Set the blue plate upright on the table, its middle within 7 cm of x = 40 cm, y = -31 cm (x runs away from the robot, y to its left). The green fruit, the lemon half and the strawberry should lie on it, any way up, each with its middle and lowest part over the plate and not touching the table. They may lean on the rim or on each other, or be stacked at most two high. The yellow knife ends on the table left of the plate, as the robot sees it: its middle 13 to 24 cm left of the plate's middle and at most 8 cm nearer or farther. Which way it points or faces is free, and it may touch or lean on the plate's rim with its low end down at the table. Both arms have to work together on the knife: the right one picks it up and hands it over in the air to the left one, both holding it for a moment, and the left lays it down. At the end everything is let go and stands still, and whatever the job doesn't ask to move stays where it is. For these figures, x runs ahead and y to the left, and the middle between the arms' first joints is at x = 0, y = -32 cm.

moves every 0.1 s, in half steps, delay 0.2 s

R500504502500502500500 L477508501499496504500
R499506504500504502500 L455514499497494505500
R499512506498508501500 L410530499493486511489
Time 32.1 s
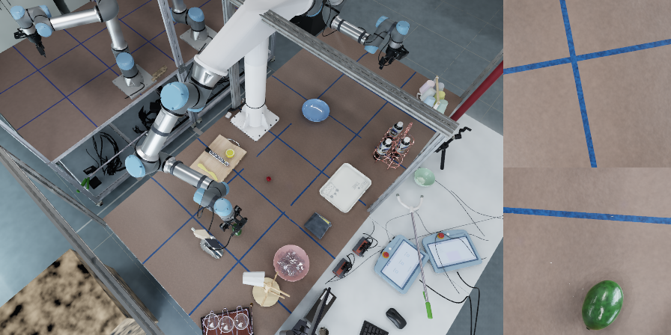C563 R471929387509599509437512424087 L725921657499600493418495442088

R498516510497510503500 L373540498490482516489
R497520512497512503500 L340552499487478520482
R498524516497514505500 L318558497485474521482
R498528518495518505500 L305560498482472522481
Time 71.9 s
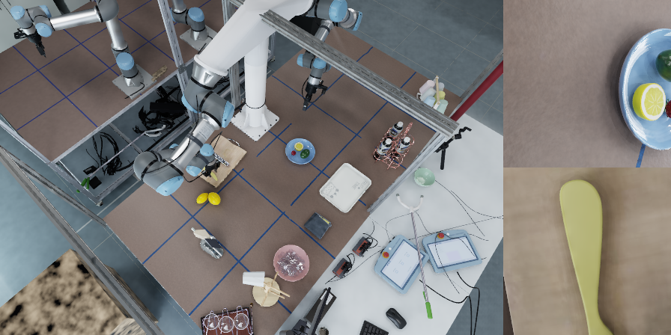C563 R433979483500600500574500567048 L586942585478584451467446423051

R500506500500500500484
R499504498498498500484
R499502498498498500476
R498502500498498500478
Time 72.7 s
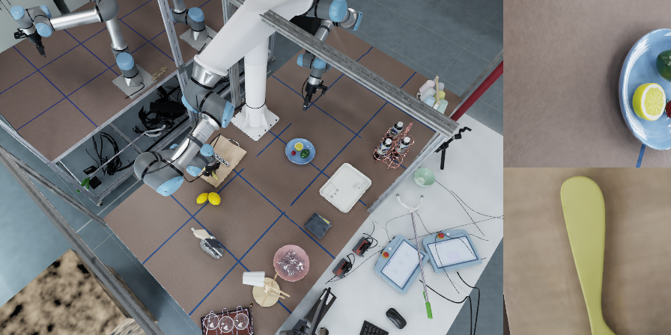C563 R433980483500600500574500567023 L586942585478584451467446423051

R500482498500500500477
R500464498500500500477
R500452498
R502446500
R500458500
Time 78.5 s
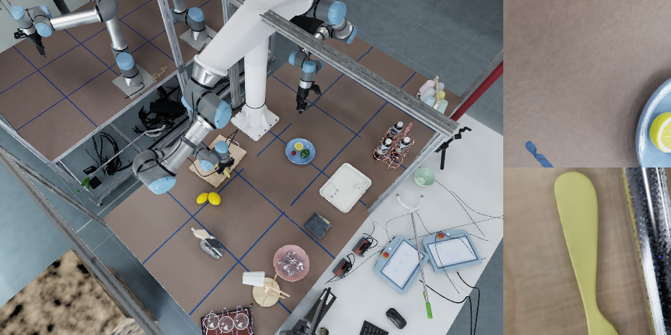C563 R454978488500600500579500562052 L576941580490591460520463409051

hold
R500502500
R500506500
R500508500
R500510498
R500508500500500500490
R500506500500500500490
R500504500500500500480
R500502498500500500480
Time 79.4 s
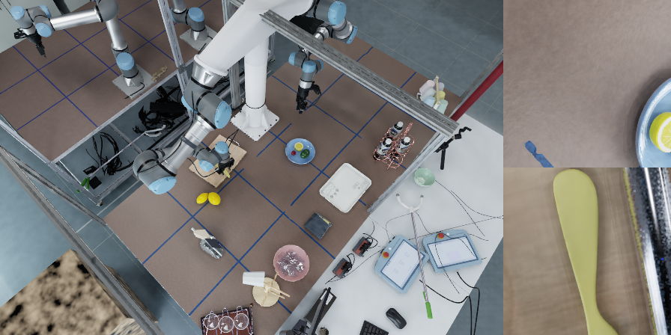C563 R454979488500600500579500562052 L576941580490591460520463409051

R500500500500500500474
R500500500500500500478
R500500500500500500465
R500500500500500500468
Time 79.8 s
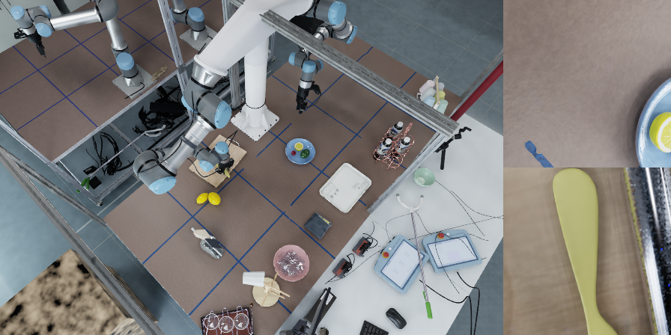C563 R454980488500600500579500562028 L576941580490591460520463409051

R500500500500500500476
R500500500500500500477
R500482500500500500477
R500464500
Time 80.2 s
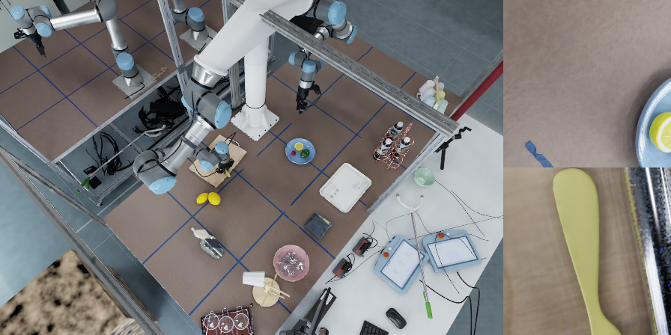C563 R454979488500600500578500562023 L576941580490591460520463409051

R500452500
R499446498
R499458498
R499470498
R499482498
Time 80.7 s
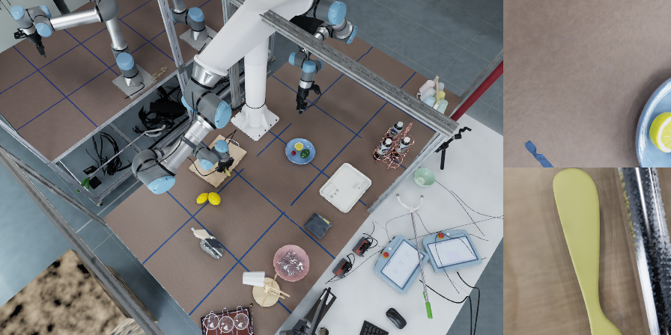C563 R454974488501600500578499562023 L576941580490591460520463409051

R499490498
R499494498
R499496498
hold
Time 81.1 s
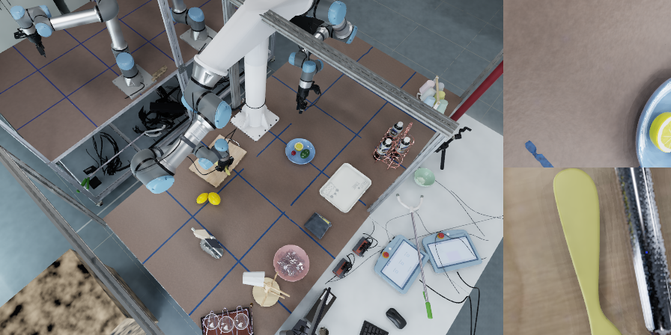C563 R454972488501600500578499562023 L576941580490591460520463409051

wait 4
R515480508
R529458515500502500490
R570438533500514500490
R605424550500524500490
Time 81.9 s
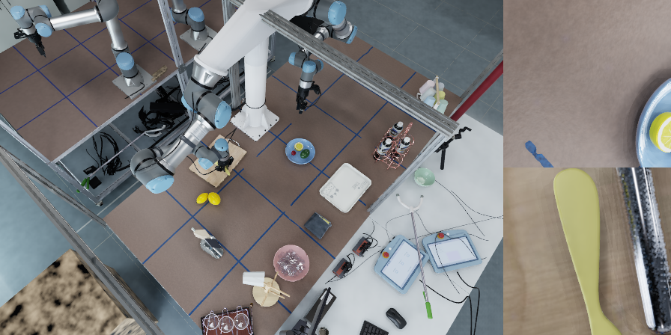C563 R455970488500600500579500562023 L576941580490591460520463409051

R646434570500542500490 L493498496503488505500
R673448583500556500490 L485498492506478510500
R694462592500566500490 L471494483510456517500
R705472597500572500490 L457492475514440526500
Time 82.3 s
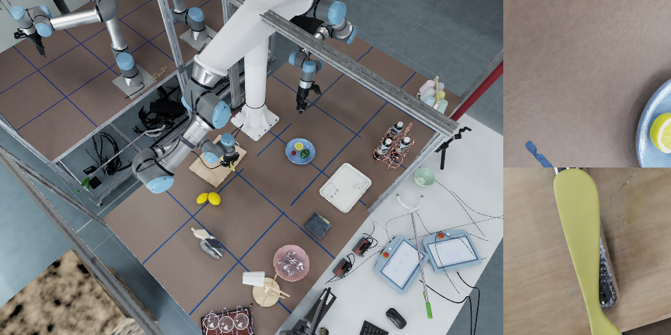C563 R468963494500600500585500552023 L576941580490591461522463410051

R710478600500574500490 L447490471515426532500
R713482598500576500490 L440490467516418537500
R714482601500578500490 L437490464511412540500
R716482601500578500490 L433492463508410543500
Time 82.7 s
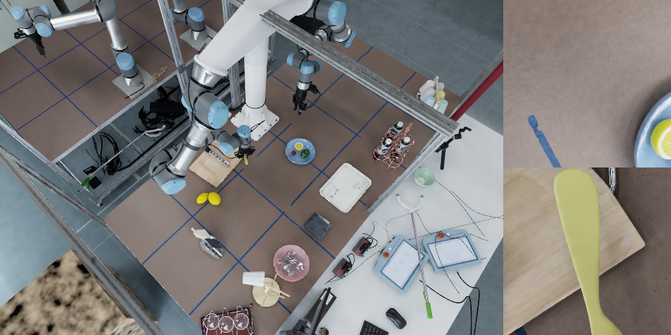C563 R492960506500600500597500525023 L571940577490592463548472417051

R716482601500578500490 L432496459502408544500
R716484601500578500490 L431500455498408545500
R705484597500574500490 L431514446494412544505
R694486592500570500490 L432526440490416541505
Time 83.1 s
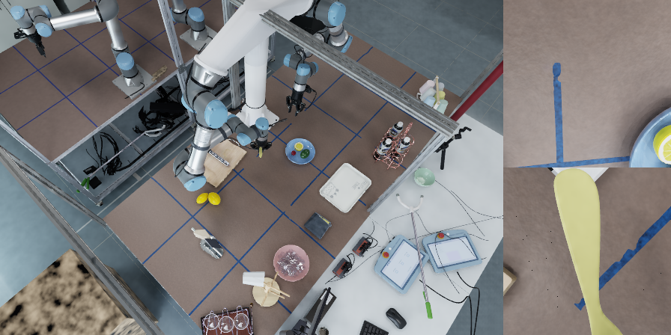C563 R521959519500600500599500489023 L562939572488591461582487444051

R659486575500558500490 L441552437490432533505
R630488560500546500490 L450572433491448522505
R587492541500530500490 L463578440494468515500
R554494525500518500490 L474578446496482507500
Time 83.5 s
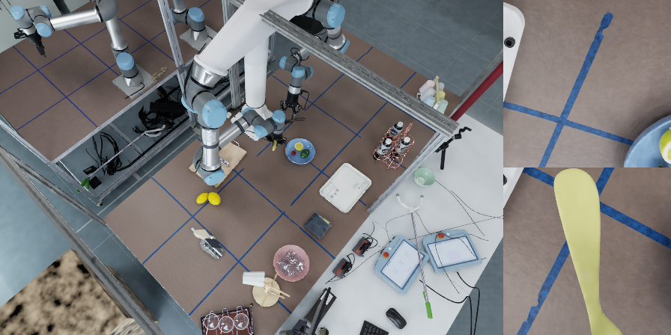C563 R541957528499600500593500464023 L555944565488588454596498472056

R530498513500510500490 L482558463497490503500
R515498508 L490538475
R509500504 L495522485
R505500503 L498510491
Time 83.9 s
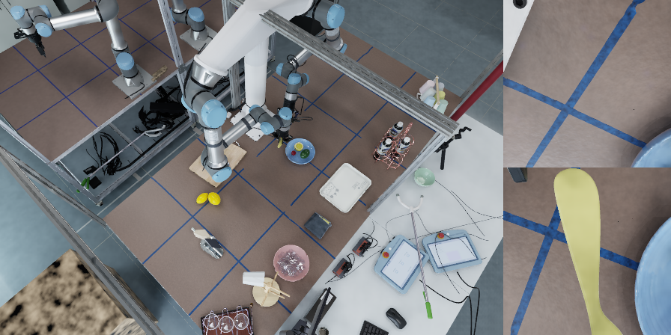C563 R545957531499600500591501459023 L552952560488587452597500477056

R503500503 L499506496
hold
hold
hold
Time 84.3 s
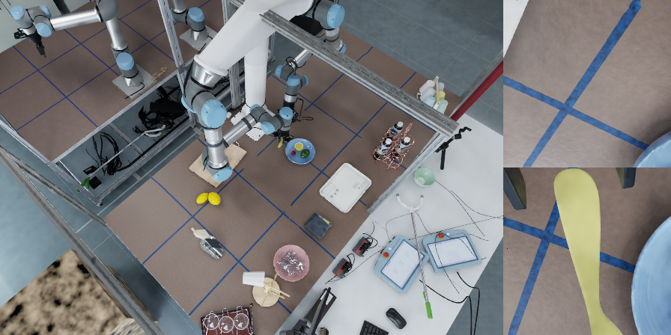C563 R546957531499600500591500458023 L552953559489587451598500478056

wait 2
L500508498502502500493
L501518496502502500493
L501526494500502500489
L504530491500502500489
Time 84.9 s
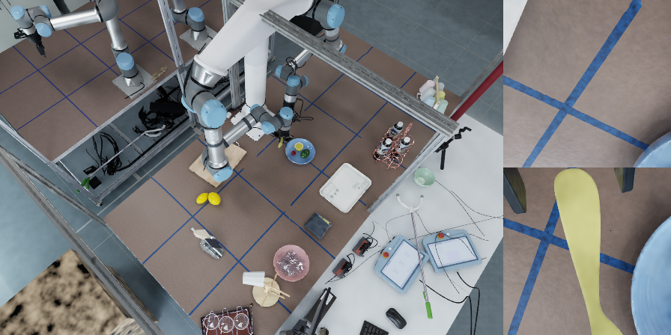C563 R546957531499600500591500458023 L552953559489587452597500478056

L504524493500502500493
L503518495
L503512497500502500484
L500508498500500500486
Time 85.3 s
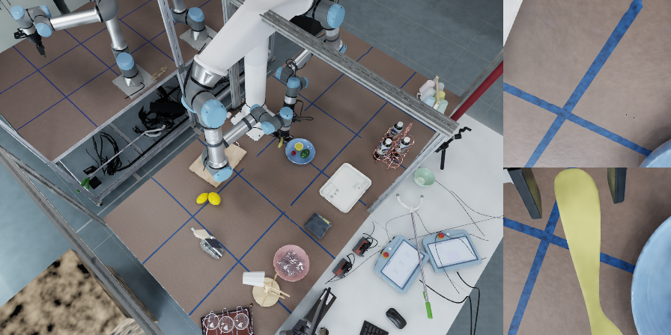C563 R546957531499600500591500458023 L552957558488587452597501477045

L500504498500500500460
L500502498500500500460
L500500498500500500464
L500500498500500500470
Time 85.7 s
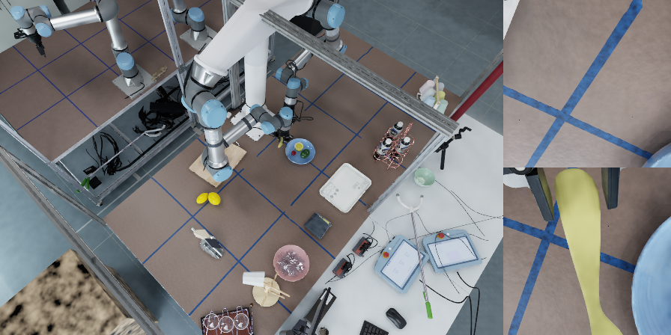C563 R546957531499600500591500458023 L552957558488587452597501477030

R500500500500500500478 L502500499500500500475
R500500500500500500483 L502500500500500500475
L502500500500500500475
hold
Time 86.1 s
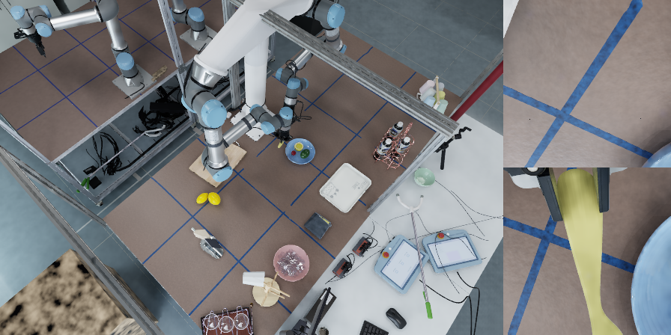C563 R546957531499600500591500458000 L553957558488587452597501477026

hold
R500500500500500500540
R500498500500500500540
R500498500500500500540
R500498500500500500540
